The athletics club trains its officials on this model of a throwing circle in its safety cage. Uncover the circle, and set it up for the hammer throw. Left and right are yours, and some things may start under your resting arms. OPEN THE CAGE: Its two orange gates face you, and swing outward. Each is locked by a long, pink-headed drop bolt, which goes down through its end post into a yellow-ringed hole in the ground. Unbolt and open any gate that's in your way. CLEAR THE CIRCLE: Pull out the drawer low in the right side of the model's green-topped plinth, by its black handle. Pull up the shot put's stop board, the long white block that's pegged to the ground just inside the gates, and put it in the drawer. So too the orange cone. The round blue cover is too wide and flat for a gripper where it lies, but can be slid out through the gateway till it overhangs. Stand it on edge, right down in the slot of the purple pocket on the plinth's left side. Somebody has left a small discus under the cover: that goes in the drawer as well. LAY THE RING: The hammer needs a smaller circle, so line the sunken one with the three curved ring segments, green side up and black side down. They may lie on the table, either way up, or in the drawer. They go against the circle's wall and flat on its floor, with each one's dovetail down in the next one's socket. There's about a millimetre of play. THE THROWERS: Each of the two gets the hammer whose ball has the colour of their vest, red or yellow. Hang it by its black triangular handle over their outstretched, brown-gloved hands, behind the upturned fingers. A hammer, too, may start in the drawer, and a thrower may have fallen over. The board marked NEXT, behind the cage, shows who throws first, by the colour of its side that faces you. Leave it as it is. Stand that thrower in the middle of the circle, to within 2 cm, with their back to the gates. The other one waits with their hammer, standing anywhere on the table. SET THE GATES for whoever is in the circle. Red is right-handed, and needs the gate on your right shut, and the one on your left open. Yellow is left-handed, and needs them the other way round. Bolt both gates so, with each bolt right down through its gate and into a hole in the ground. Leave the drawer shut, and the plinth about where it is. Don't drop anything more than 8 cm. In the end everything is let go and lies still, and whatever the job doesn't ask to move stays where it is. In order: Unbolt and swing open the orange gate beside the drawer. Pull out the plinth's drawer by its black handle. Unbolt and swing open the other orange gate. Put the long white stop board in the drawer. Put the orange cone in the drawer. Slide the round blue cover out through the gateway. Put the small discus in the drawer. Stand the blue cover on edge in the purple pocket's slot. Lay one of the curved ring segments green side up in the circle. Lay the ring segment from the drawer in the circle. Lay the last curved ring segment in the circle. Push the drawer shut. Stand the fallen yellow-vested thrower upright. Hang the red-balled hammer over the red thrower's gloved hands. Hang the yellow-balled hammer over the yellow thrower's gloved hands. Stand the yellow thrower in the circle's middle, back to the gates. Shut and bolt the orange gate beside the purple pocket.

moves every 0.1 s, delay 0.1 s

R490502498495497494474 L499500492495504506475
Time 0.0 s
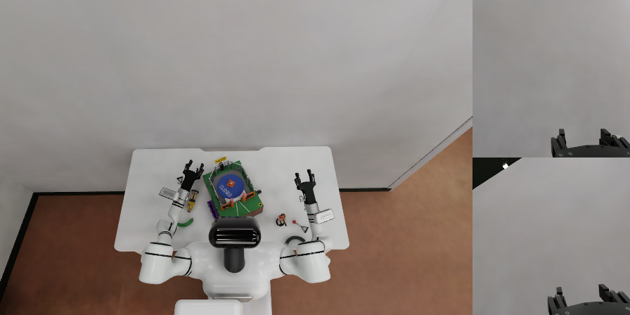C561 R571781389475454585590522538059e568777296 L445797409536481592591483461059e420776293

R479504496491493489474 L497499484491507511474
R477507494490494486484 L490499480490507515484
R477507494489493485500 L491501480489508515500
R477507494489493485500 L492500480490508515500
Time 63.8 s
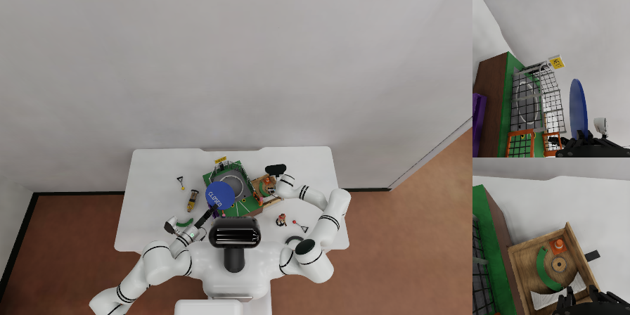C561 R545834386499596530599497514028e588741334 L473791352556526578536407506005e395747249

R504491490499489499500 L471498507497500506496
R506490487499488499500 L466496509498501508496
R503494492500493500500 L480498504499501505496
R504495492499494500500 L479501505498501505496
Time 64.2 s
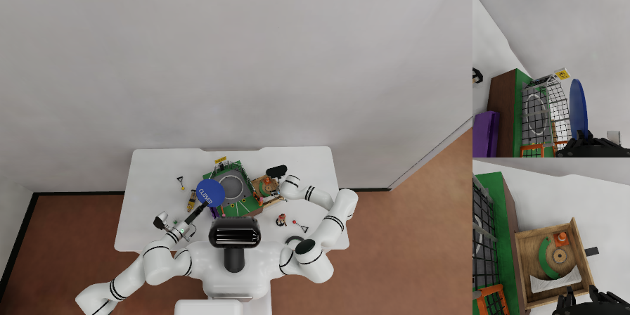C561 R547830382496596528596495528028e594737332 L461790355554533577543410508005e387738252

R504494488499489500500 L471501508497500506496
R506492486499488499500 L465502509498501509496
R504495491499493499500 L479502504498501506496
R504496492499493500500 L478504505498500506496
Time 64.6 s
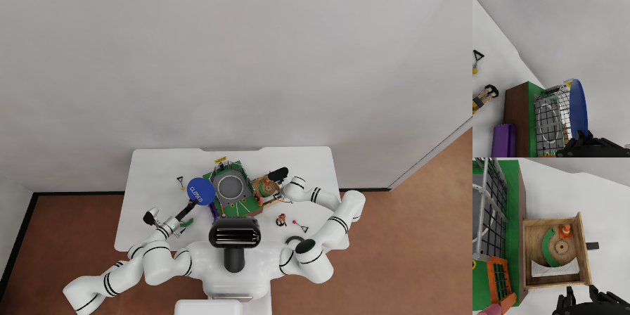C561 R549828377494596526591495542028e598733329 L450791358551541576551415512005e381728257

R505495488499489500500 L471506507496500506496
R507494486499489499500e511495489 L465508509495500508496e486466526
R503496492499494500500e506499493 L479504506498501506496
R503497492499493500500 L479506506496500505496
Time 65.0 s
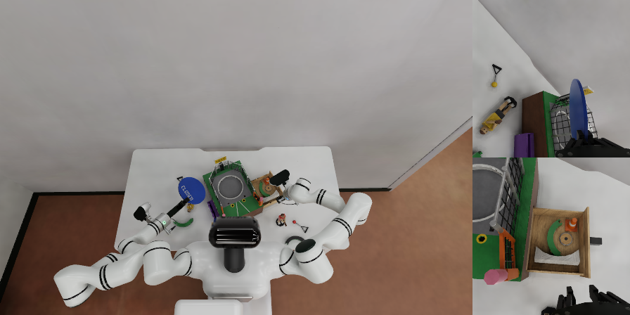C561 R551826373491597523584494554028e602730326 L439793360547549574558420516005e377719264

R505496489499489499500 L472511507494500508496
R506496486499489499500 L466513508494501510496
R504498491500494500500 L479507505497501506496
R505498489499491500500 L480509506495501508496
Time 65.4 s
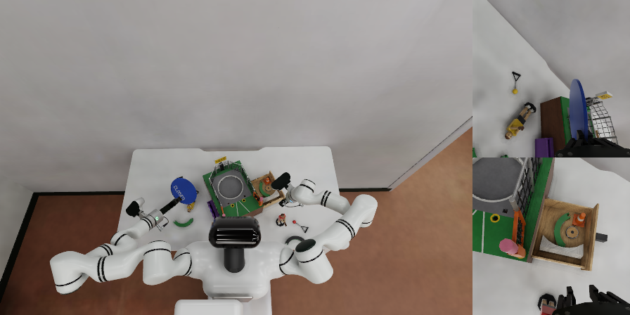C561 R554824368490597521576494565028e605727323 L428797362542558569565427522005e375710272

R507498483498485499500 L475516506491500511496
R506499486499490499500 L478513506493500510496
R506500485499489499500 L488513504492501509496
R508501481498483499500 L491517502488501511496
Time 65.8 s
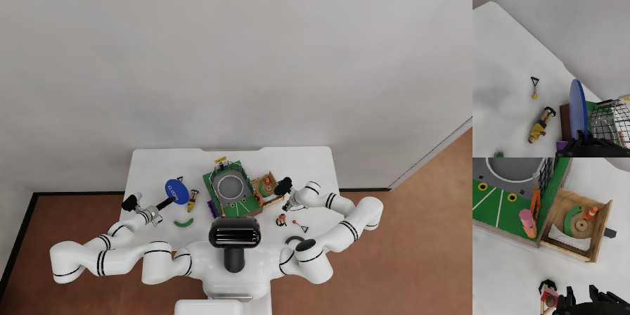C561 R556824363488598517563494578028e607724320 L420803364534571562573439530005e374707279

R510504477498482498500 L502515501486501513496
R509505477498483498500e507499487 L515512499486501512496e498531523
R507507478498484499500e506502488 L529509495488503510496e501534534
R506508482499485499500 L535506492488503509496
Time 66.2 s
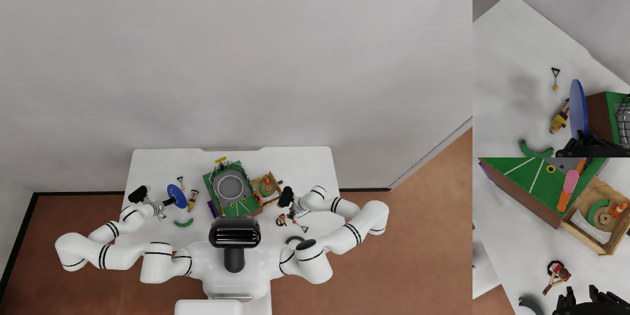C561 R560826353487599511539495592028e610722315 L421810363520587545582460541005e374713288

R504506486499489499500 L530502496492503507496
R504507488499491500500 L530499497494503505496
R504509487499489500500 L533499493493502505496
R505511485498489499500 L539498492492503505496
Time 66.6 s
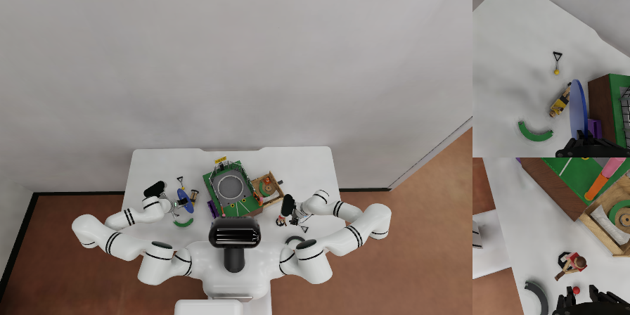C561 R562829347486599507521496598028e612722313 L433812359512594533586474544005e378722306

R502506492499493499500 L526499496495503503496
R502508492500493499500 L525498497496503503496e523513530
R503512489500489499500 L528498493494501505496e532515537
R503515485498488500500 L540496491494503503496
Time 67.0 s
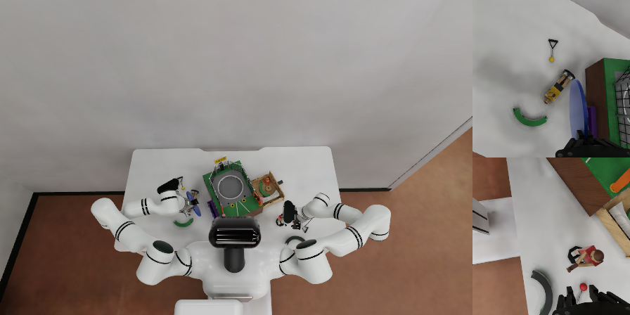C561 R564833342488599504508497600028e612723312 L444811357506597524588483545005e387727322

R501509492499493500500 L524497495496502502496
R501510492499494500500e500510496 L523497495496502502496
R500515489500489500500e500514495 L528497493495501504496
R502519486499489499500 L538495491495502503496
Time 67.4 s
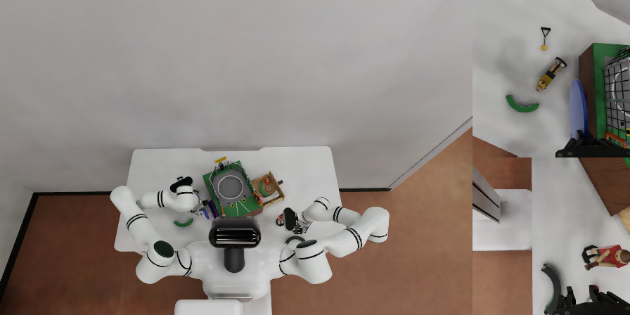C561 R565838338488599501493498600028e612726311 L455810354503599517589490544005e400729334

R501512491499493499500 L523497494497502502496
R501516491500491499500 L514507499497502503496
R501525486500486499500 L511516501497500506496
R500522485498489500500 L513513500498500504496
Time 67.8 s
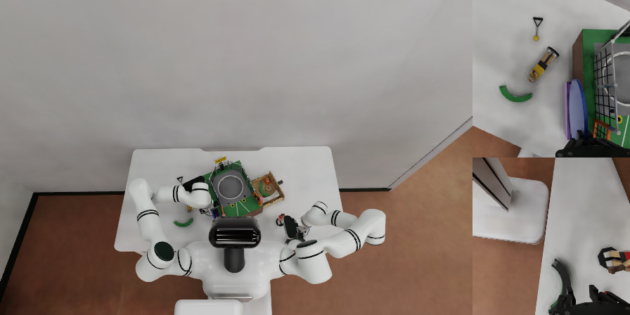C561 R566845333490599499477499597028e611731310 L464812352499599511590496544005e412731341

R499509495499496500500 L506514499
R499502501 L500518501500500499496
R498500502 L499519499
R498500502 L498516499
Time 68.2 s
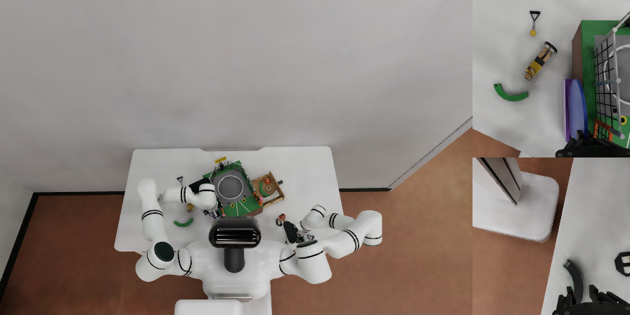C561 R567849330491599496472501596028e610734310 L467818352497599510590498543005e416734342

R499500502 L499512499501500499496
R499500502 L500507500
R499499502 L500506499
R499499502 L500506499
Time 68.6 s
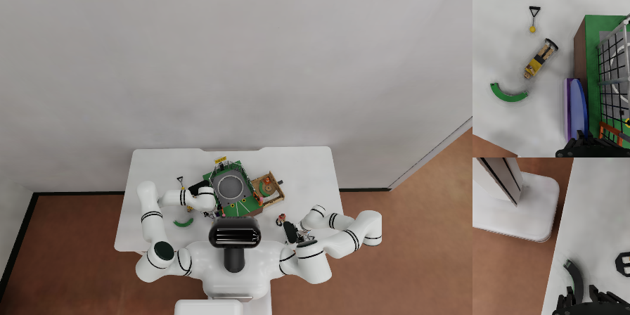C561 R566849330491599496472501596028e610734310 L466823352498599511590497543005e415737340

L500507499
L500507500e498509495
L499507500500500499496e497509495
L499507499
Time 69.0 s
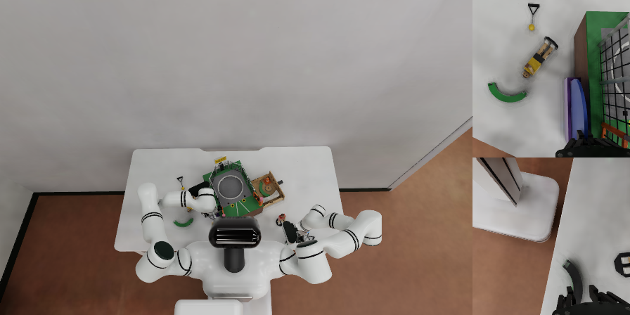C561 R566849330491599496471501596028e610734310 L466825352499599511590496543005e415739339

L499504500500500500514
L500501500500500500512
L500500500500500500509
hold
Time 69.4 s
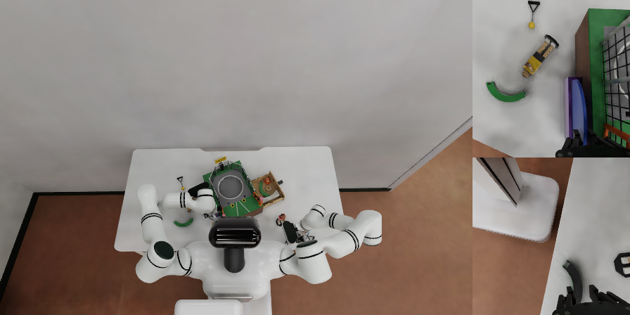C561 R566849330491599496471501596028e610734310 L466827352499599511590496544016e414741338

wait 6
R499508500
R499515500
R500519498
R500520496
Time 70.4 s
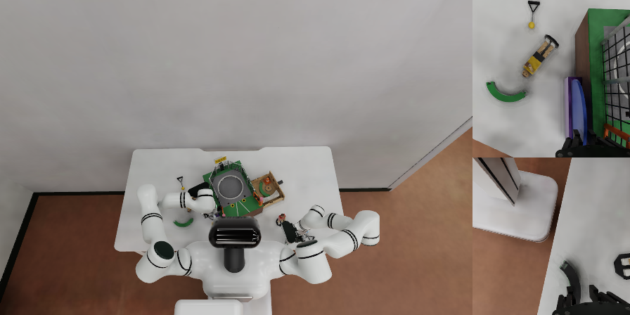C561 R566852332490599497471500596028e609736311 L466827352499599511590496543016e414741338

R500512495
R501505495499500500479
R502502496500500500479
R502502496499500500489
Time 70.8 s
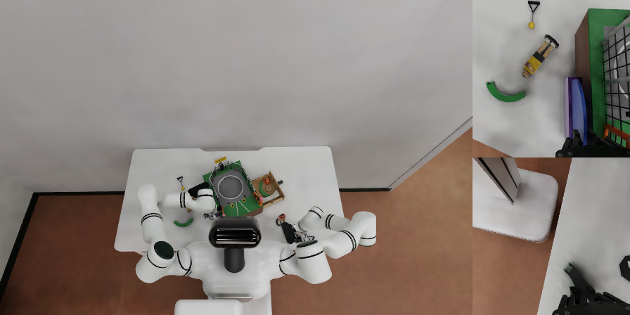C561 R565856332490599497470500596017e608739311 L466827352499599511590496543016e414741338

R502502495499500500492
R502502496499501500492
R502502496499501499492
R502487496
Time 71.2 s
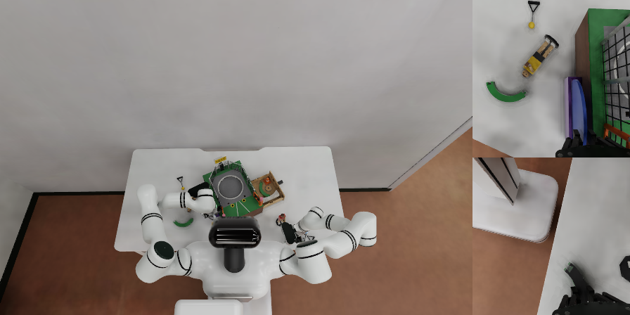C561 R565856331490599497471499596016e608739311 L466827352499599511590496543016e414741338

R502472496
R501479502
R500494502e502499495
Re501503495
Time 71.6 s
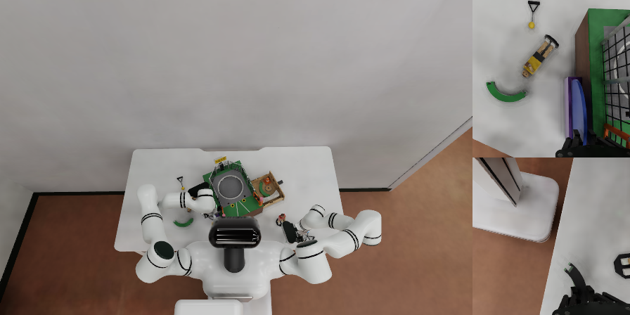C561 R566849331491600497471500596016e610734310 L466827352499599511590496543016e414741338

R499500498
R501500498
hold
hold
hold
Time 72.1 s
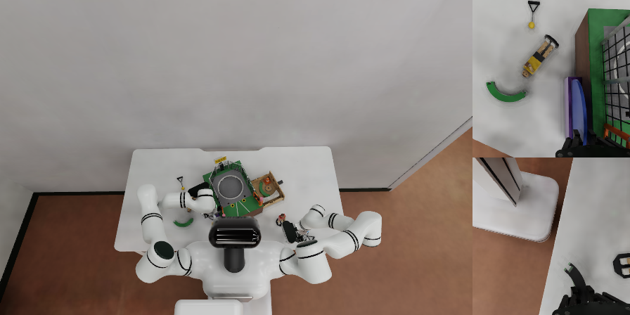C561 R566849331491600497471500596016e610735310 L466827352499599511590496543016e414741338

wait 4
R493488499497503507490 L499485500501501497500
R486475498494506514490 L498470499502502495500
R486470502494509516490 L497475502505504490512
R484471502493509516490 L500485502507507486513
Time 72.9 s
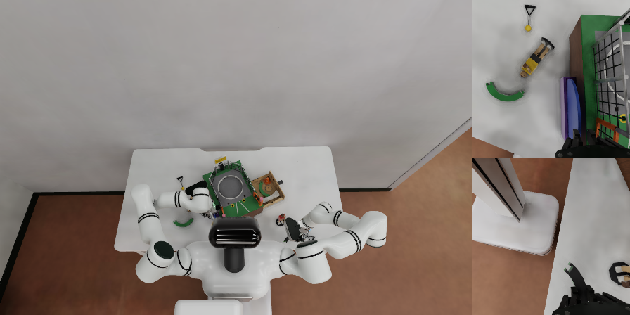C561 R562844329480598492473502596016e612730308 L467821352504599512591491542016e411738338

R481472503492510515490 L499488500506506485508
R479472504492509515490 L501486500506505485500
R488484503496505509490 L499492501504502491500
R487485504496506509490 L500492501504502491500e479502474
